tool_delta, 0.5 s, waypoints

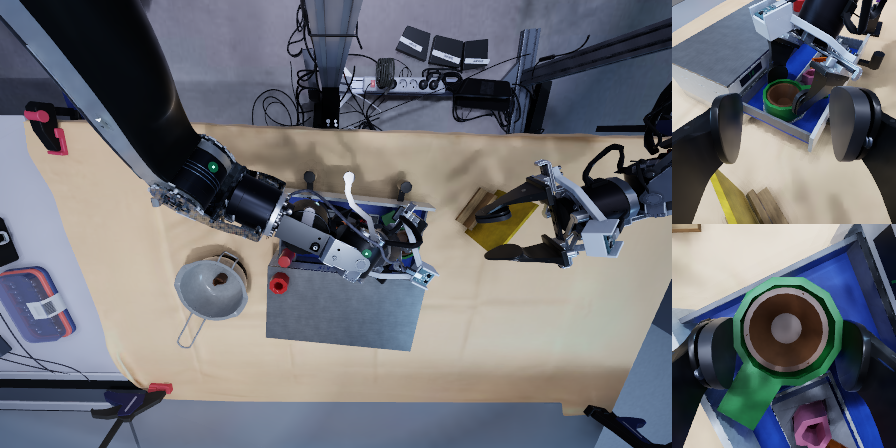R 116 488 -202, 49 82 -29, -52 0 -86, 66. L 220 382 -150, -90 14 -42, -42 1 91, 59. Camera 553, -2 95 -32, 100 2 0

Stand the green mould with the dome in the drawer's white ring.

R492502506499499500484 L500500500500500500501
